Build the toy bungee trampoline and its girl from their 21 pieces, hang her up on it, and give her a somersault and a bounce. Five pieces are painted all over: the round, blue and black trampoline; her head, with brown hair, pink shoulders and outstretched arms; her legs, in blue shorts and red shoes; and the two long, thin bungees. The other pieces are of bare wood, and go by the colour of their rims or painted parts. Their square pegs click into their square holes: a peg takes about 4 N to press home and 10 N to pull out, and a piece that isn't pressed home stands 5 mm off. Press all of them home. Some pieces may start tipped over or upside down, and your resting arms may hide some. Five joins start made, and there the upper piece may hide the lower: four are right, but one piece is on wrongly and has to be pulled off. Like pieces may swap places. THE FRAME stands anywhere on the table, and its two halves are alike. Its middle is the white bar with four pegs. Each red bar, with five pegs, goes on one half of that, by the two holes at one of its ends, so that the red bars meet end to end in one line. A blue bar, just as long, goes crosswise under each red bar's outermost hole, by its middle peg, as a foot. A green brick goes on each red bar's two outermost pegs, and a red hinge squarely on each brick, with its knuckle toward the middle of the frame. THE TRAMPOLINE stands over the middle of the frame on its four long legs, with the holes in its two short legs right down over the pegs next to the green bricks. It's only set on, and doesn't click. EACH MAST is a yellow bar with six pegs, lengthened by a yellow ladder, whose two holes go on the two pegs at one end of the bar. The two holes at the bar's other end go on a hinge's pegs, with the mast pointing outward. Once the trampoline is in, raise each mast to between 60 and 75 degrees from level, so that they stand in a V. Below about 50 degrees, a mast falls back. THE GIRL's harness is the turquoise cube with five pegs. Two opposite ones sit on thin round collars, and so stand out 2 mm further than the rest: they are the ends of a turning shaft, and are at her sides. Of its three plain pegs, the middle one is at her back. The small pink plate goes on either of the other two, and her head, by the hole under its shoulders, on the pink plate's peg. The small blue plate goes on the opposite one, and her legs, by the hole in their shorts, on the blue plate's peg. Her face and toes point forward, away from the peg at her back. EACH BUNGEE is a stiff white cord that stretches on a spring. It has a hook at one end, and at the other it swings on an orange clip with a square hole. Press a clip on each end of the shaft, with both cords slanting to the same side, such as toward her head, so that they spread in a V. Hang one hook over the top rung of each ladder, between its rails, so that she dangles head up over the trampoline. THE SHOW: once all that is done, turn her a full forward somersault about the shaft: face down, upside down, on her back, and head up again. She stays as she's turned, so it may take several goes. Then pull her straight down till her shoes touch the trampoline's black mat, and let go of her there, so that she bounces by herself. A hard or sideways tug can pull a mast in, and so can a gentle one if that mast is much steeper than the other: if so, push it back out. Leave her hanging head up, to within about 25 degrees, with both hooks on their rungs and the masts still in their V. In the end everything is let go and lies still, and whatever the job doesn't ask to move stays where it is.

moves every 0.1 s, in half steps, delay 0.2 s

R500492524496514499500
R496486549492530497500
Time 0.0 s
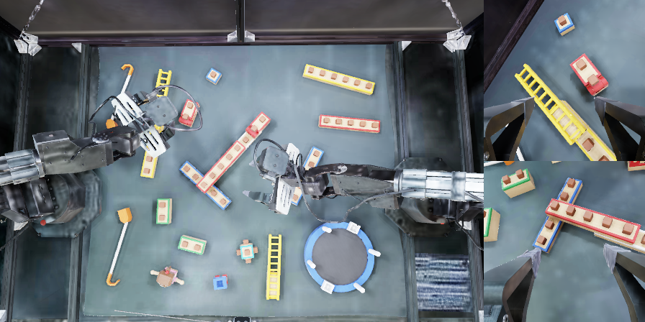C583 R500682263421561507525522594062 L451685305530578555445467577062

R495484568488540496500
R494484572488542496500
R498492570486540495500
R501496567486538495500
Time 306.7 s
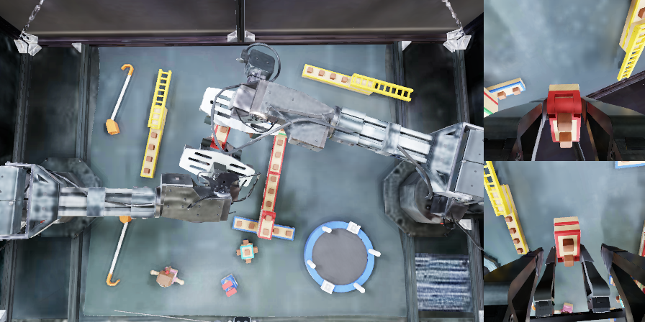C583 R491663292474596510592528471057 L483678284490583556591530472031

R495506496 L506490499
R495508496 L503492500
R495506496 L501494498
R495508496 L501496498
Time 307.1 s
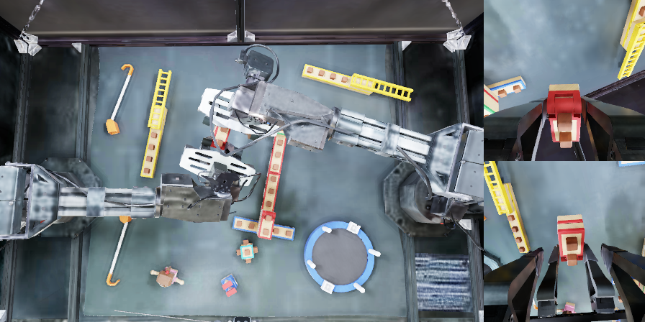C583 R490663292473596511591529471057 L483677284490582556591530472031

R495508496 L501496498
R495508496 L501496498
R495508496 L501496498
R495506496 L501496498
R496504495
R498504496
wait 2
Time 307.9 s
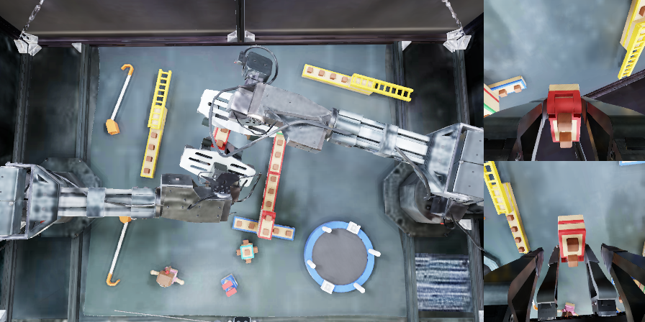C583 R490663291473596510591529471057 L484677284490582556591530472031

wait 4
R496516502500498500500
R493532503500494500500
R494530501
R497532500
R497534500498496499500
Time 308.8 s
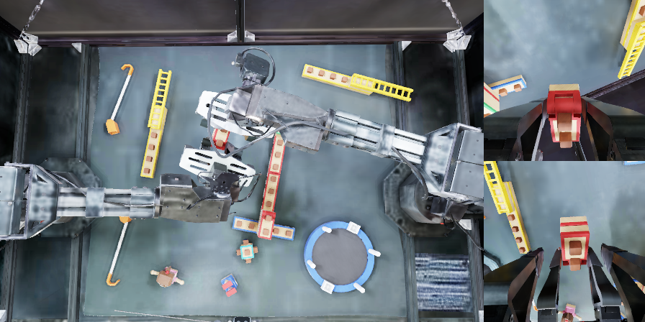C583 R488666291472595510591530472057 L484676284491582556591530472031

R496534502
R499524502
R500522503
R500520503
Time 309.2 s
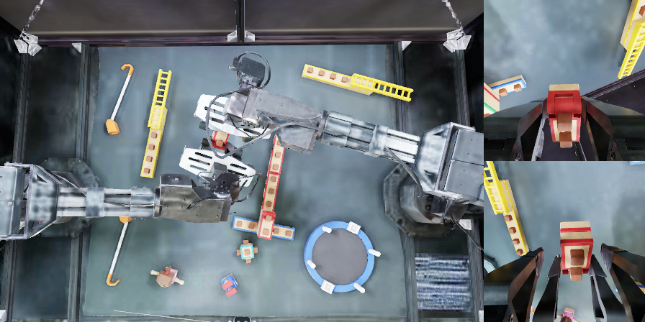C583 R487670291472595510592530474057 L484676284491582556591530472031

R502522504
R500522503
R500524503
R503520502
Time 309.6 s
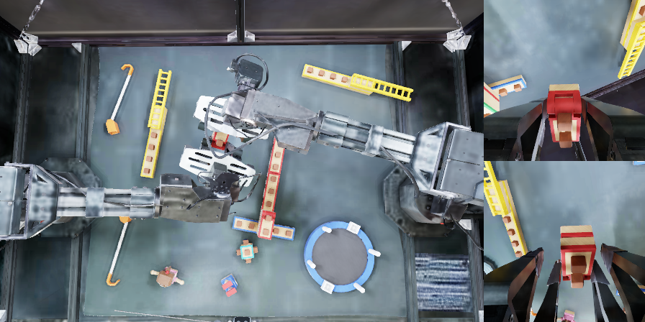C583 R486672291471595510592530474057 L484676284491582556591530472031

R503514502
R506508502
R506506502
R506506502
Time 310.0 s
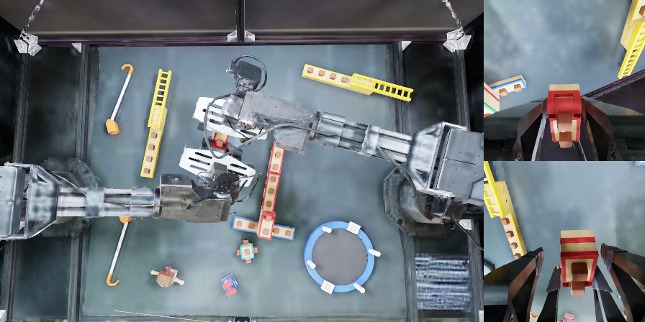C583 R486674292472595510592530474057 L484676284491582556591530472031

R506506502
R506506502
R506506502
R504504501
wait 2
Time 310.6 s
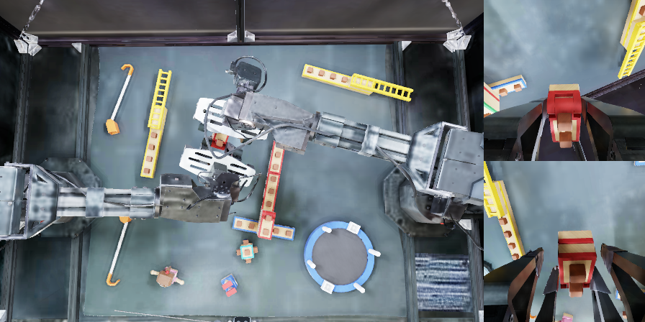C583 R486675291472596509592529474057 L484676284491582556591530472031

hold
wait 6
R499500502502500501460
R499500502502500501460
R500498500500500500460
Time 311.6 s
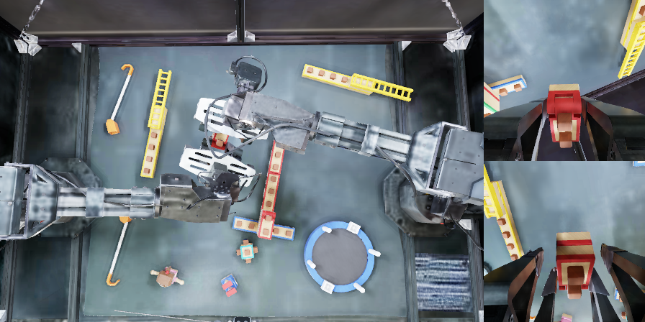C583 R486676292472596509592529474050 L484676284491582556591530472031

R500496500500500500470
R500498500500500500470
R500498500500500500470
hold
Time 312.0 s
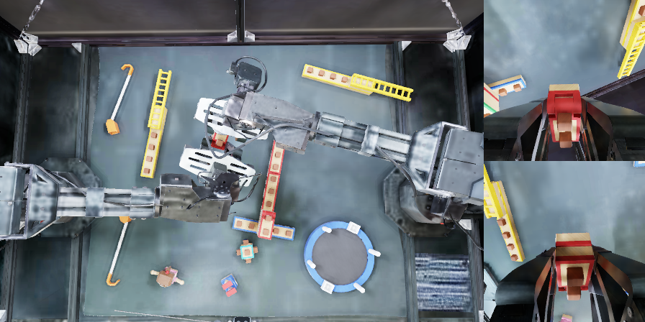C583 R486676292472596509592529474030 L484676284491582556591530472031

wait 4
L500500500498500499520
L501500498498500499520
L503462475500500500516
L506426450
L505440456
L499472477
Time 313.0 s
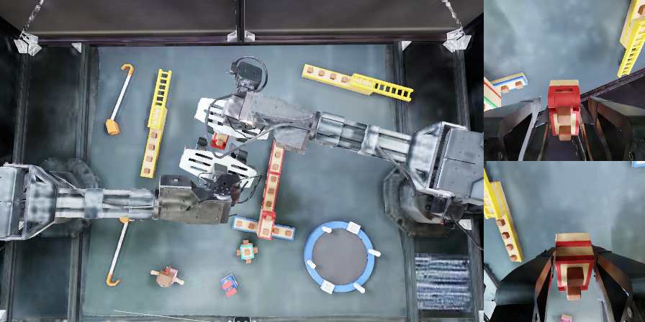C583 R487676292473596509592529474030 L484673282491582556591529472049

L497496498
L496500505
L496500505
L496502505
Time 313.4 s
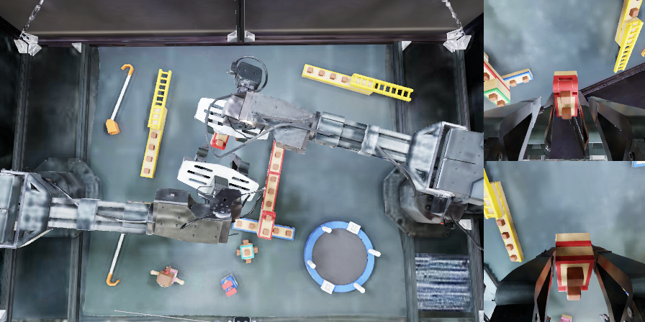C583 R487676292473596509592529474030 L485667277492582556591529471049

L496502505
L496502505
L496502505
L496502505
L496502505
L498500503
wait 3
R505496504495510504490
R509494509489520505490
R514504518484530505490
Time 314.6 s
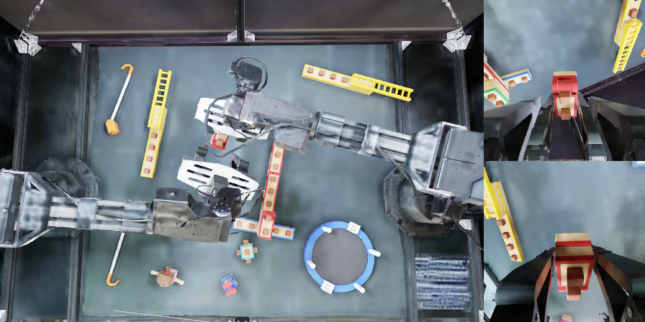C583 R486676292472596509592529474030 L485667277491582556591529471049

R520514524481536506490
R522522531480538508490
R521522532480538508490
R523522536481538506490
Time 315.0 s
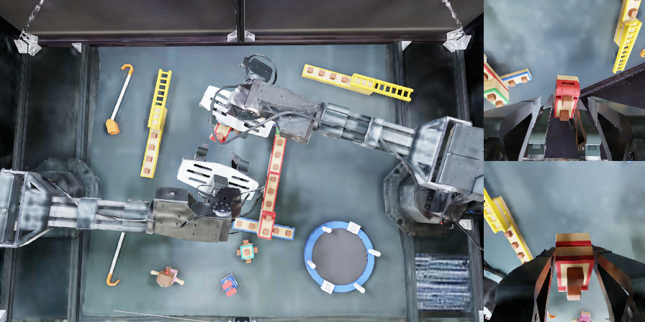C583 R488677295470595505585529456031 L485667277491582556591529471049

R523522539479538505490
R525522540479538505490
R527524542479540505490
R530528544479540505490
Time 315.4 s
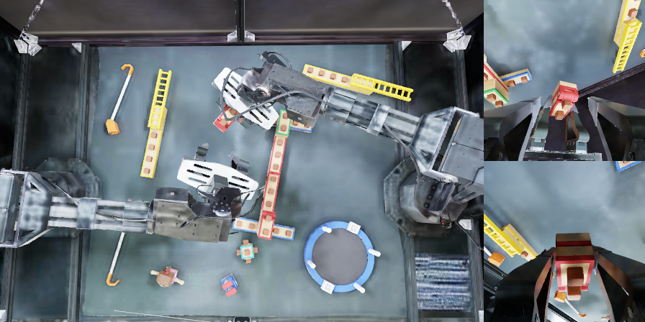C583 R492681302467594501571526434031 L485667277491582556591529471049

R533528546478538504490
R536528553478538504490
R539530555476540502490
R544536555476538502490
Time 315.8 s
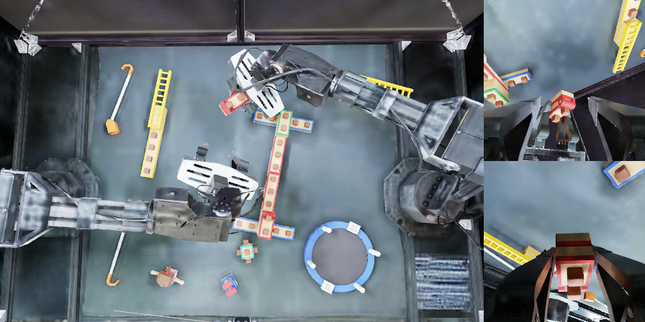C583 R496684311463593499553520417031 L485667277491582556591529471049

R550538556474536501490
R536532539481526499490
R541532535481520499490
R548532532480518498490
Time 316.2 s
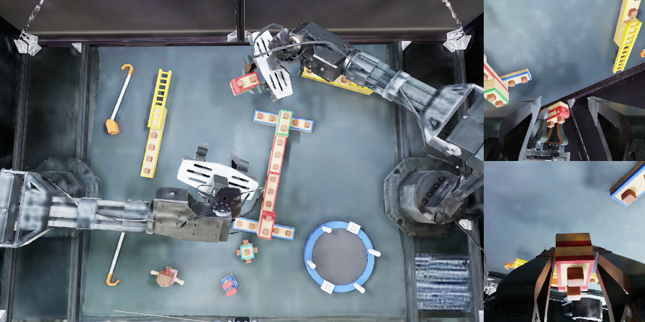C583 R503686323460591497533511406030 L485667277491582556591529471049

R555530537480516498490
R564524531485496497490
R565516513489476495490
R549508491492464494490
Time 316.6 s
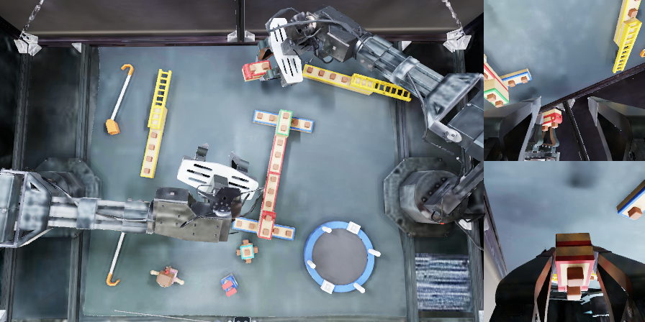C583 R511688330459591493524503403030 L485667277491582556591529471049

R534504477496462495490
R516500467499460494490
R513498465502460494490
R508494461504458495490
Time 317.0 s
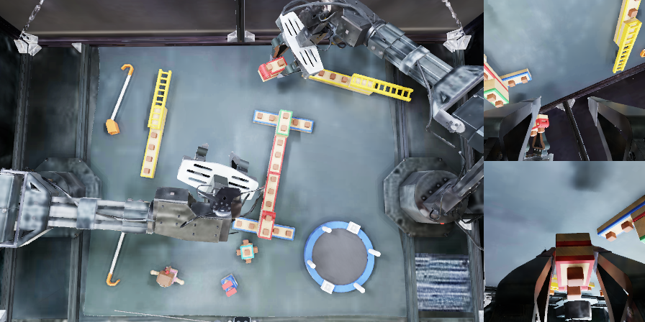C583 R520689330464592483544501410030 L485667277491582556591529471049

R505490456504456495490
R502488452504456495490
R501486451505458496490
R501482451505458496490
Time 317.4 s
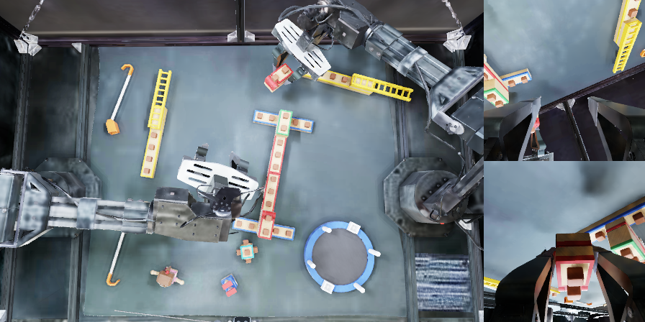C583 R523688325473593477566500425030 L485667277491582556591529471049

R501482451505458496490
R502486447506456495490
R503484445508458496490
R504488444506460495490
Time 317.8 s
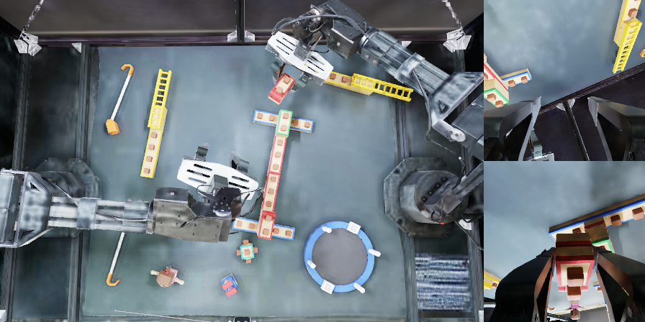C583 R524687318482595474583501444031 L485667277491582556591529471049

R506494445504464495490
R507498453502470494490
R505502459501478496490
R505508466500484497490
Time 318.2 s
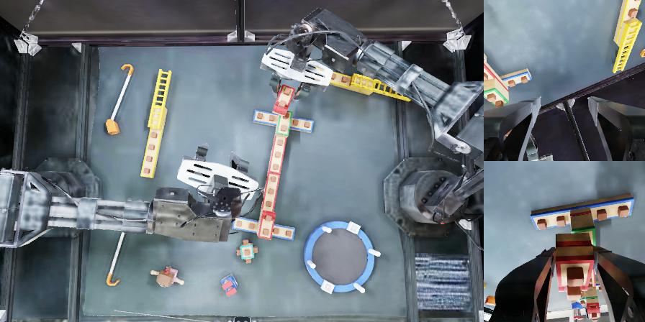C583 R524684311489596475594501465031 L485667277491582556591529471049

R505510469500488497490
R506510472500490497490
R503510472501490498490
R503510472501490498490
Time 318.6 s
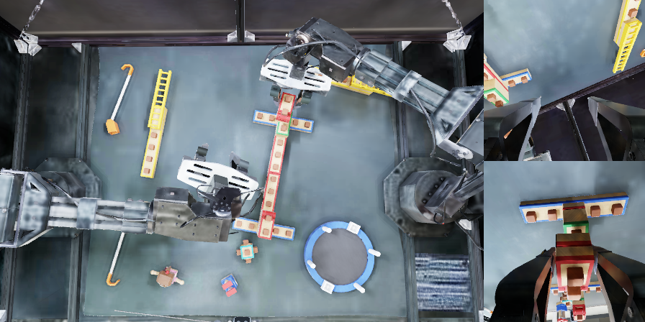C583 R525685307493596475597500474031 L485667277491582556591529471049

R502510474500490497490
R502506480500494497490
R502504484
R501502486
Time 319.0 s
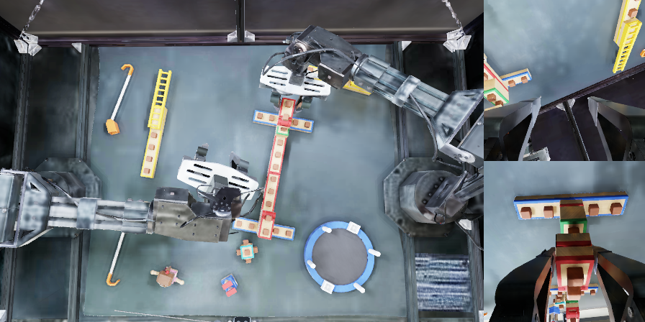C583 R525687305495597475598500479031 L485667277491582556591529471049

R502502487
R502502487
R502502487
R501502486
R501502486
R500502490
R500502493
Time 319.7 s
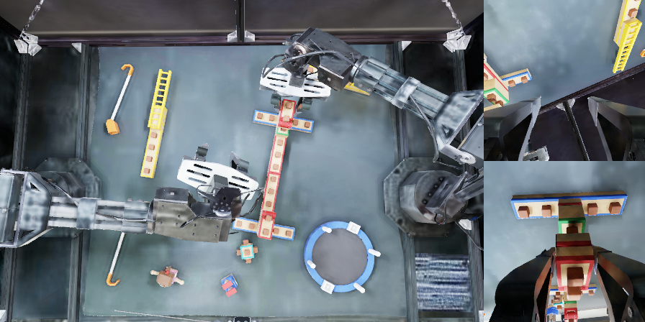C583 R525687304496597475598499479031 L485667277491582556591529471049

R500500493
R501506491
R501512488
R502516487500498500490
R501514488
R501512491
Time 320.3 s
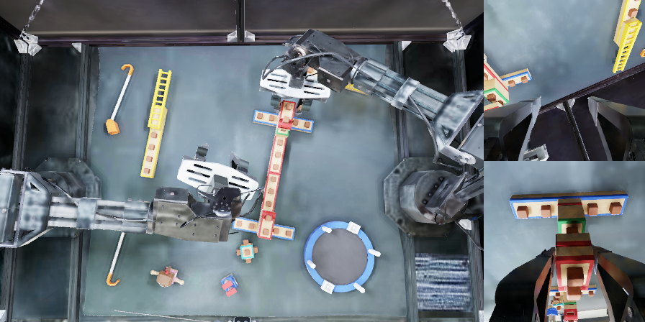C583 R525688304496597476598499479031 L485667277491582556591529471049

R501510491
R501510491
R501510491
R500510493
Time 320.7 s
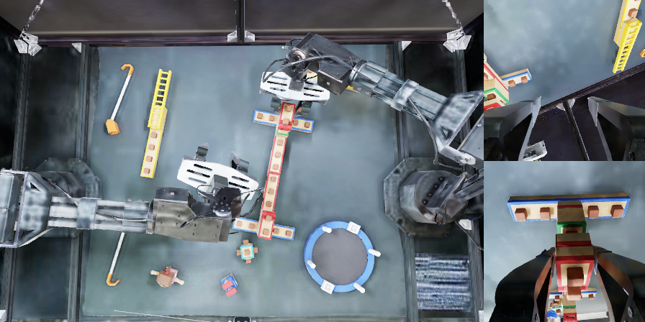C583 R525690303495597476598500480031 L485667277491582556591529471049

R502510494
R503512492
R505512494
R505512494
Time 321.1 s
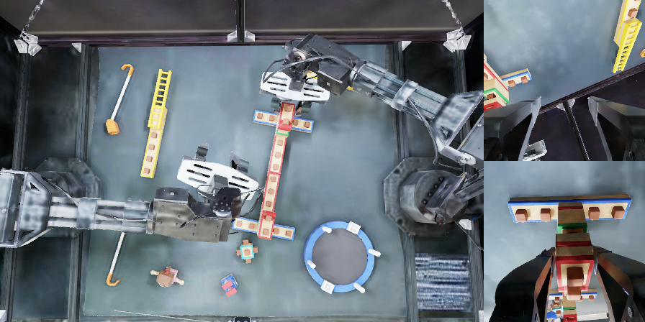C583 R525690303495597476598500480031 L485667277491582556591529471049

R505514496498498496490
R505516496
R505516496
R506520495499498494490
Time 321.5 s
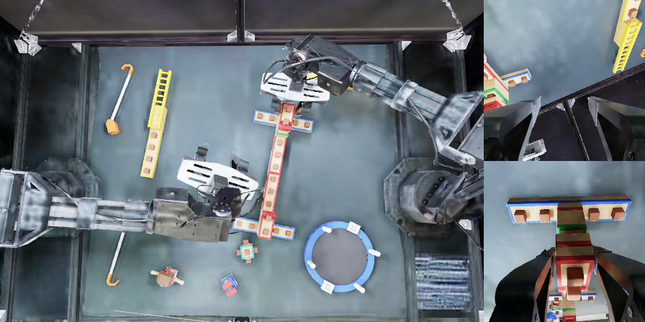C583 R525691303495597476598500480031 L485667277491582556591529471049

R506520495
R506522495499500494490
R500500500500500500490
hold
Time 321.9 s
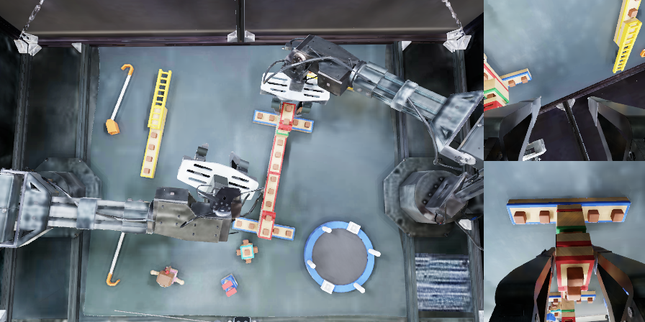C583 R526691304495597477598500481031 L485667277491582556591529471049

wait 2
R495504496498498499490
R491506491496498499490
R491508491
R497508488
R499506484
R501506491500500497490
R504508498
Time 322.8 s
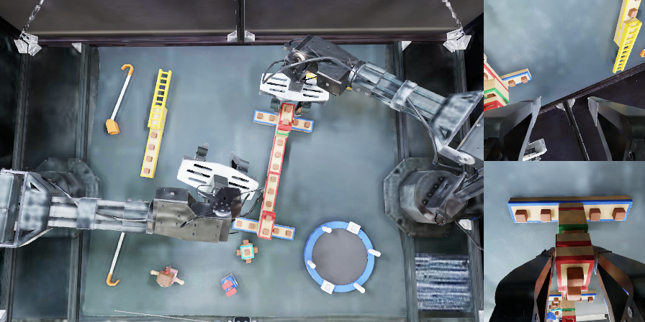C583 R525691303495597476598500481031 L485667277491582556591529471049

R505508504502500497490
R504508508
R503510512504500495490
R503512512504502495490
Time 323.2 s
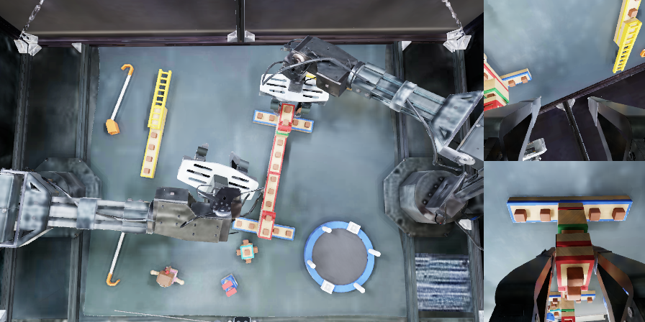C583 R525691303496597477598500482031 L485667277491582556591529471049

R506514509502500494490
R508514506499500494490
R510512500496500495490
R510510493496500495490
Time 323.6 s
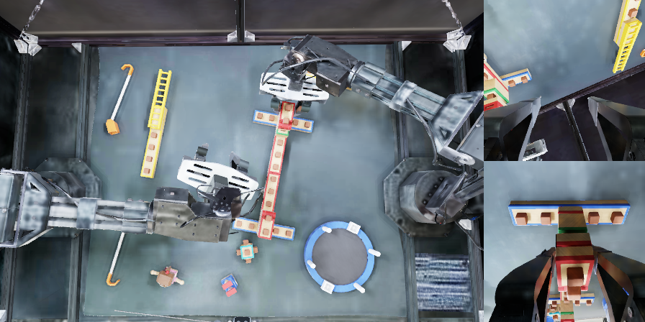C583 R525691304497598479598500483031 L485667277491582556591529471049

R510510490495502496490
R508510489495502496490
R506508485494502498490
R501508481494500498490
